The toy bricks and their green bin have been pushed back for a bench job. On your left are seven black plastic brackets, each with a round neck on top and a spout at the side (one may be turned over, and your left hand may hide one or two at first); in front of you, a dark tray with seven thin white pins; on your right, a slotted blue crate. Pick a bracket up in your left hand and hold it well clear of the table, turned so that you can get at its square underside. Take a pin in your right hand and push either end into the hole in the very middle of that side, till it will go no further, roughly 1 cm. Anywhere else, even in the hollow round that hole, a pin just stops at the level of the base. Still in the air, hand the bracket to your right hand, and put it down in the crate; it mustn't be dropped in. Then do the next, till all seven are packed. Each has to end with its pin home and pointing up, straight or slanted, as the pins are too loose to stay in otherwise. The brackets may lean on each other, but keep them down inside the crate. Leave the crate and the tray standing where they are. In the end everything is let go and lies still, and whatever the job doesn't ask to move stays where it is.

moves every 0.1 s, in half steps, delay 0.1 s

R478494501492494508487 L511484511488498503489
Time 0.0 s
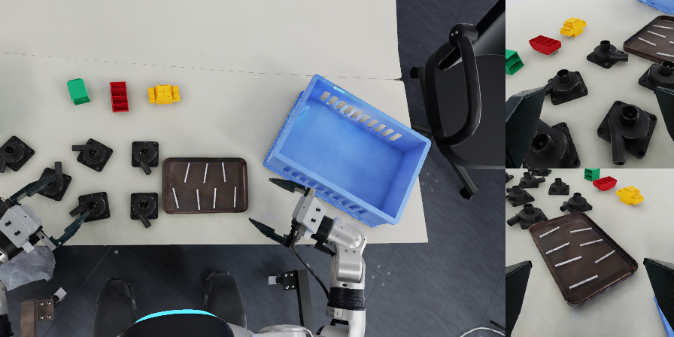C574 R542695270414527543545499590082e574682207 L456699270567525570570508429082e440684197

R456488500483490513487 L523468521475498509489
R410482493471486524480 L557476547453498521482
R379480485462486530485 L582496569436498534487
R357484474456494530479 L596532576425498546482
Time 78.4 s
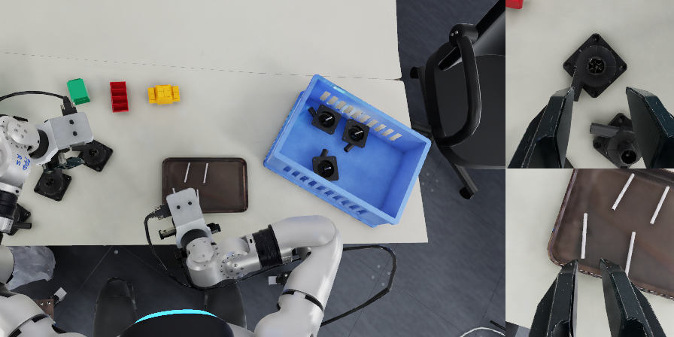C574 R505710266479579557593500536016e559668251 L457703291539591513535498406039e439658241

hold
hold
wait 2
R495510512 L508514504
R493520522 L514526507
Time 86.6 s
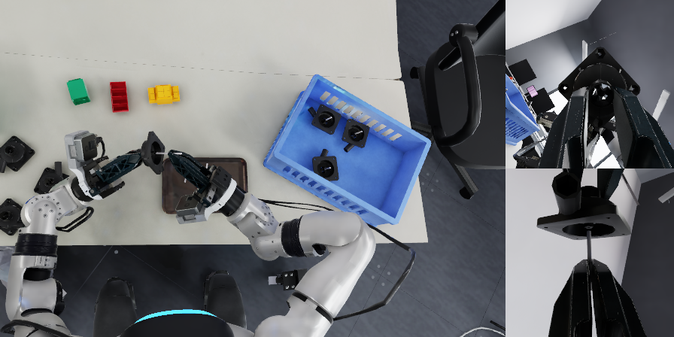C574 R499666284421471554472438427001e566653252 L489670284576445536464419453018e448685227

hold
hold
R496504500
R492506500
R488506499
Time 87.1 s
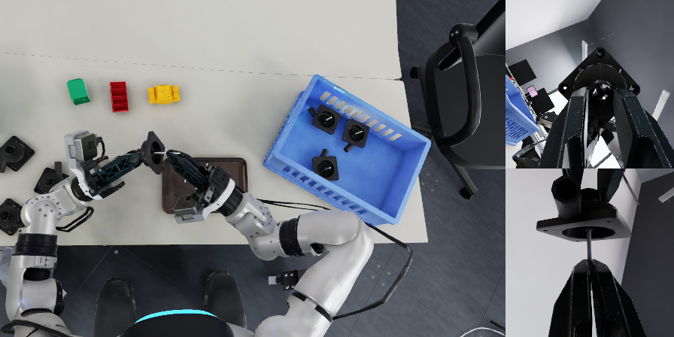C574 R499666285421471554472438427001e565653252 L489670284575445536464419453018e448685227

R488506499
R492506500
R498504500
hold
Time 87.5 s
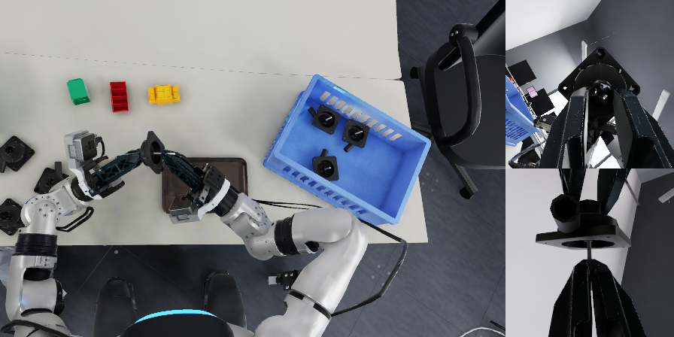C574 R497666285421471554472438427001e564654253 L489670284575445536464419453017e448685227

hold
R500502500500500500514
R500502500500500500514
R500502500500500500509
hold
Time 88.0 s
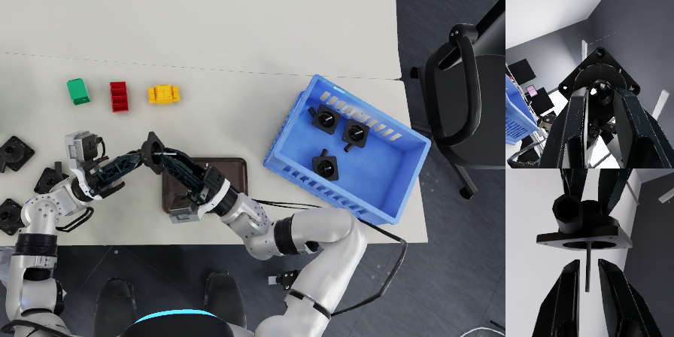C574 R497667285421471555472438427014e564654253 L489670284576445536463419454017e448685227

hold
hold
R500500500480498493512
R500500498461498486512
R498502498429496480519
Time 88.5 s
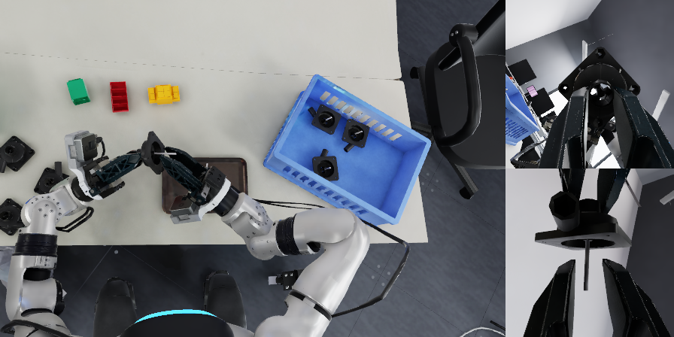C574 R497666285421475555471436429022e565651252 L489670284576445536464419454017e448685227

R496510494407492477514
R495514490393486480519
R491518481387482484513
R491514483386480494518
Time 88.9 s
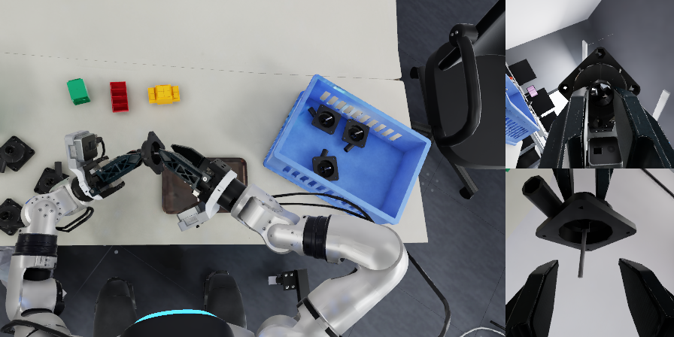C574 R498665286418515555461414467047e571637246 L489670284576445536464419454017e448685227

R495504490388482502513e492492506
R496496494389484512518e481514525
R494482496395484522513
R496472498398488530507
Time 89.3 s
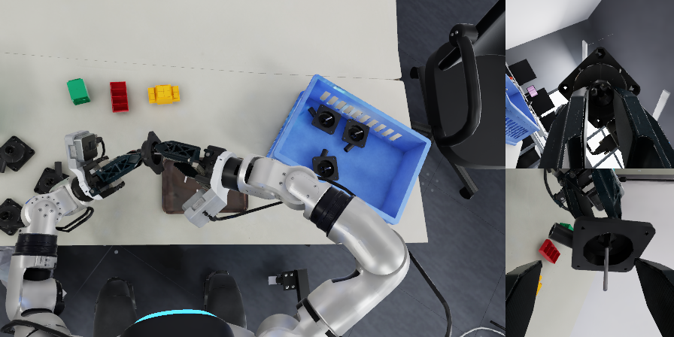C574 R498671284415548520459414531073e568636248 L489670284576445536464419454017e448685227

R498468504402492537500
R500470508403498545500
R501470512407502551500
R503470514409510555500
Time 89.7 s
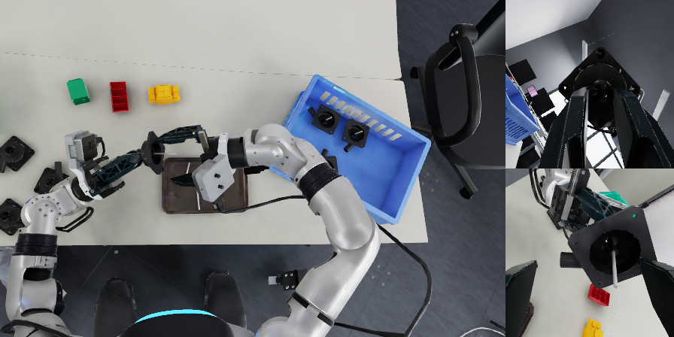C574 R497672282408537491468438572074e563644253 L489670284576445536464419454017e448685227

R501466516413514557500
R503472514415520559500
R503476514416526561500e517564481
R501478512425528556500e522558473
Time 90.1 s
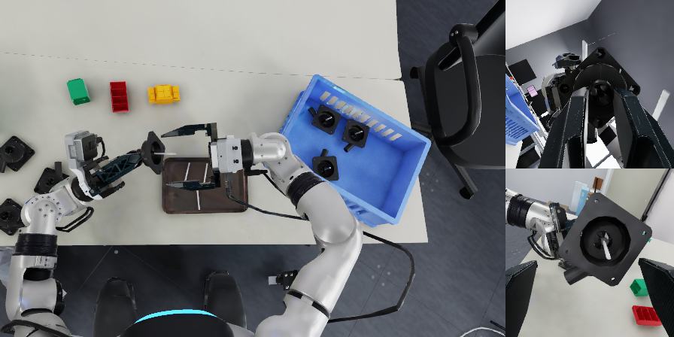C574 R498672282400496492493487599074e563657253 L489670284576445536464419454017e448685227

R499474512435528552500
R499472510454524541500
R502480508464522534500
R494486508481514521500
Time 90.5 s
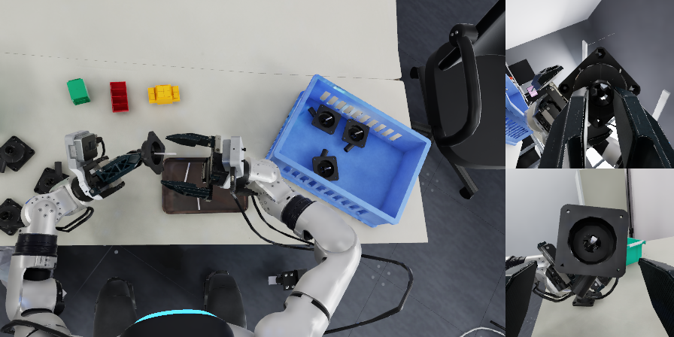C574 R497672283404473512507521598074e566665249 L489670284576445536464419454017e448685227

R486490507491510512500
R484492507498504506500e492520496
R488496505e494522494
R494494506
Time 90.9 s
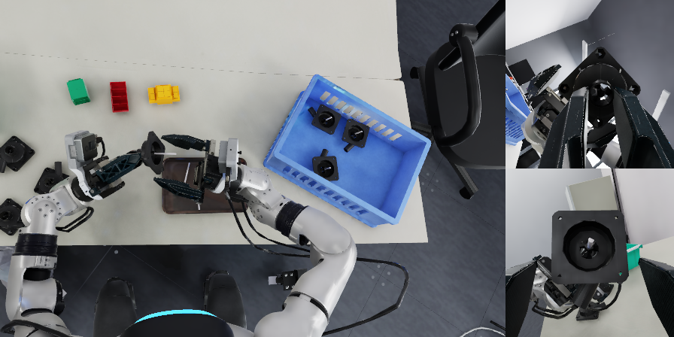C574 R494672283406470517509527596074e565667248 L489670284576445536464419454017e448685227

R500490508
R502492506
R502492504
R502492504
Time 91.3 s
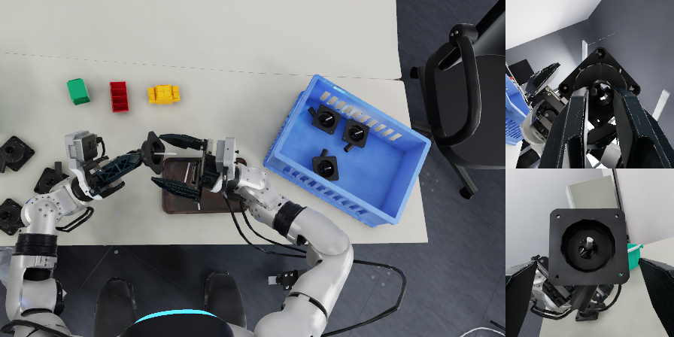C574 R494672283406470517509526596074e565669248 L489670284576445536464419454017e448685227

R502494502
R502494502
R502496502
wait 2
R502498500500502500460
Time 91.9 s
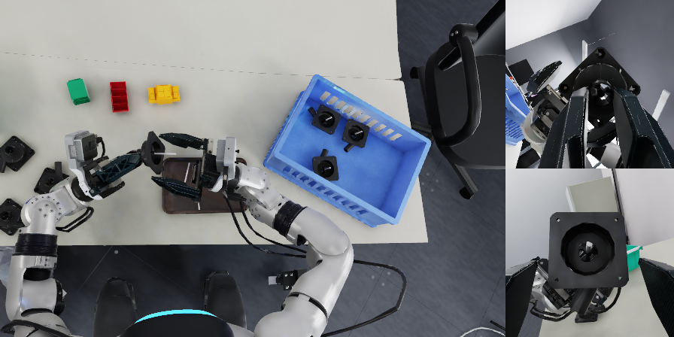C574 R494671283406469517509525596074e565669247 L489670284576445536464419454017e448685227

R502498502500502500460
R500498500500500500460
R498500500500500500460
R498500500500500500460
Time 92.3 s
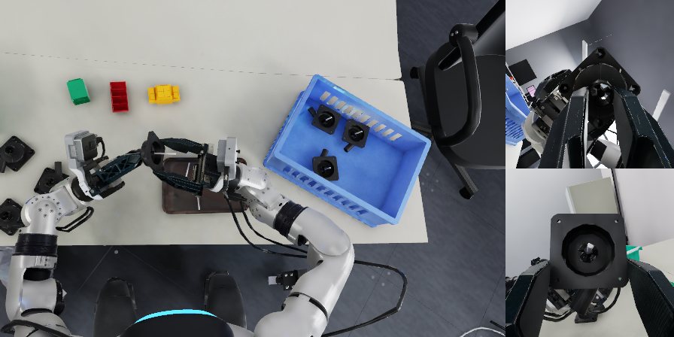C574 R494671283406469517509525596053e565669247 L489670284576445536464419453017e448685227

R500500500500500500460
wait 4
L500500500500500500523
L500500500500500500523
R514494501 L484512493500500500518
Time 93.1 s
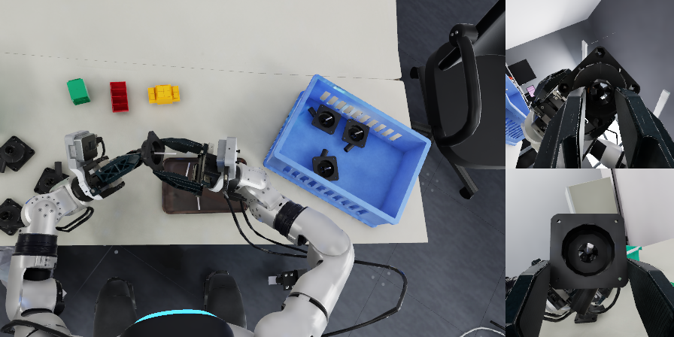C574 R494671284406469517510525596053e566668247 L489670284576445536464419453036e448685227

R528490500500502500490 L469524484
R560488505506520498490e542496464 L457538480505502518500
R582490509512536499490e553498449 L453542479508502537500
R607496520519554489490 L451546481515504561500
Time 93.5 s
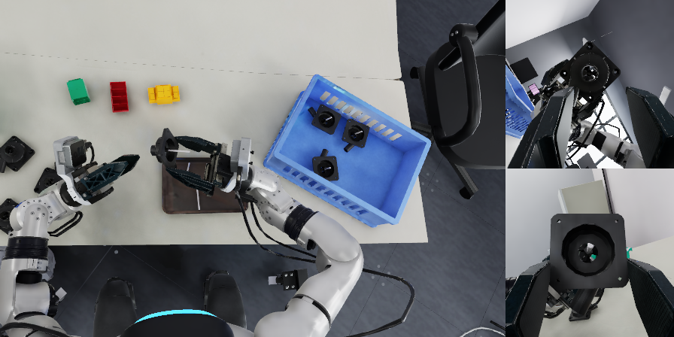C574 R504671286409471529522525594053e571666243 L482675281580451534470418452039e443682226

R619494529521564481490 L451544483520506573500
R628506539516570473490 L449544487521506581500
R628512541510570470490 L447544487519506583500
R630520545504572468490 L445544487521508585500
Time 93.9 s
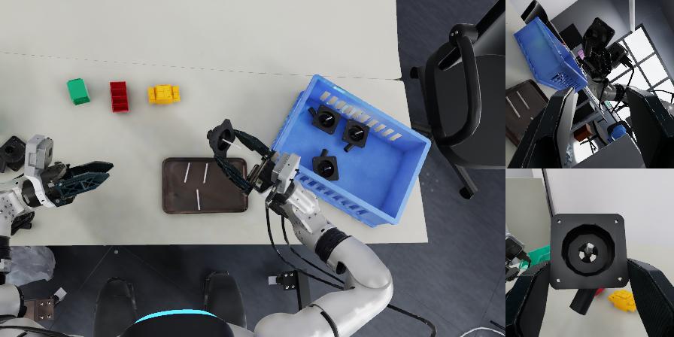C574 R527672293425480563562510578053e580661233 L472682278596490527507419442039e435673225

R632524545500572468490 L443542489521510585500
R632528543494572470490 L438542491523512583500
R638532542490574469490 L432542492523512583500
R640534536485576473490 L426542496523516583500
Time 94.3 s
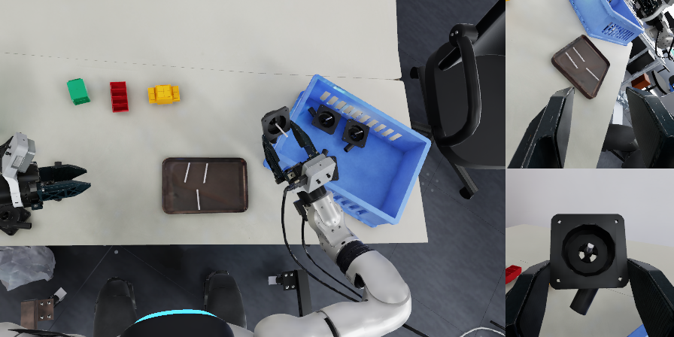C574 R551675301458492591591498542053e583656228 L462689276591535521539440430039e430664224

R643536530483578475490e507492482 L422542500523518583500
R643536522479578479490e505494486 L416544501521522583500
R641528518479578483490 L412542501521522585500
R634526508474578491490 L420540503518522577500
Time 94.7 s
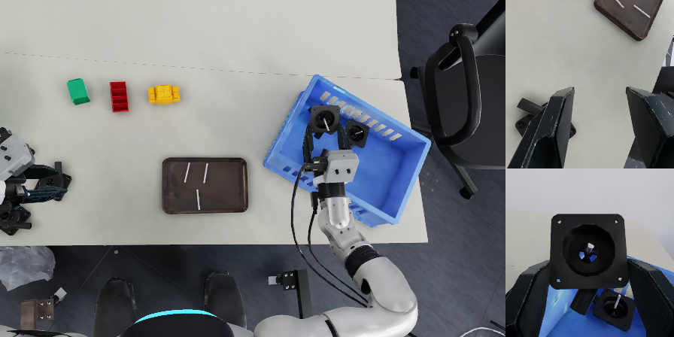C574 R574681306503506600599489498053e584654227 L450696275567572517550473418039e429659224

R636534498470580496490 L432538504514522567500
R627540483464576506490 L452532507511516551500
R622544475461576512490 L461528508510512541500
R608550464458570526490 L476514507507506524500
